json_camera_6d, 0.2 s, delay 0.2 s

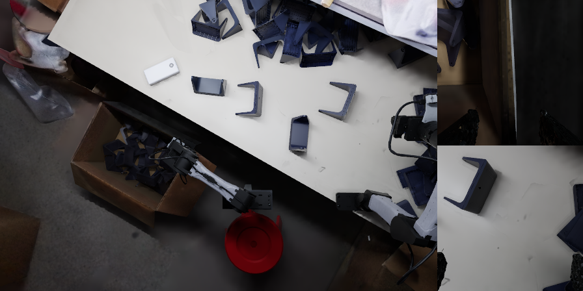R 580 -77 837, 8 -40 91, 100 -2 -9, 94. L -184 1 1565, -14 -26 95, 49 -86 -16, 47. Camera 1939, -11 -8 -99
{"right": {"position": [0.580, -0.077, 0.837], "rotation": [-0.053, -0.917, -0.396, 0.996, -0.018, -0.091], "gripper": 0.094}, "left": {"position": [-0.184, 0.001, 1.565], "rotation": [-0.861, -0.442, -0.251, 0.488, -0.857, -0.165], "gripper": 0.047}}

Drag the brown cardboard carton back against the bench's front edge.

{"right": {"position": [0.580, -0.077, 0.837], "rotation": [-0.053, -0.917, -0.396, 0.996, -0.018, -0.091], "gripper": 0.094}, "left": {"position": [-0.200, -0.016, 1.591], "rotation": [-0.856, -0.421, -0.299, 0.465, -0.880, -0.094], "gripper": 0.056}}
